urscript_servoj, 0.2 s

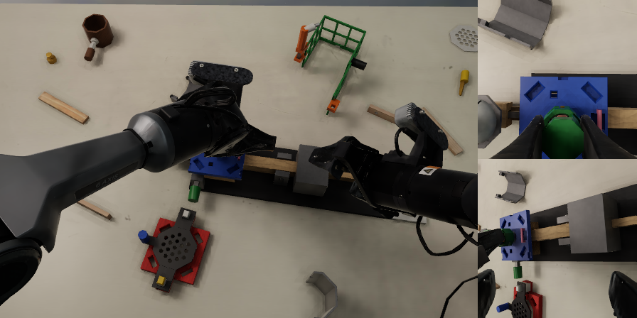R joints 22 67 -28 54 23 1, 246 -127 158, 49 51 -71, -22 -71 -67, 90. L joints -47 106 -74 24 47 -50, 330 43 109, 40 0 -91, -16 -98 -7, 28. Camera -4 23 705, 44 -2 -90, -1 -100 1
servoj([0.3846, 1.1685, -0.4863, 0.9380, 0.3947, 0.0180]) # right
rq_move(26) # right
servoj([-0.8148, 1.8573, -1.2883, 0.4102, 0.8183, -0.8758]) # left
rq_move(184) # left

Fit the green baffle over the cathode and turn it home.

servoj([-0.7671, 1.8587, -1.3149, 0.2998, 0.8277, -0.7639]) # left
rq_move(255) # left
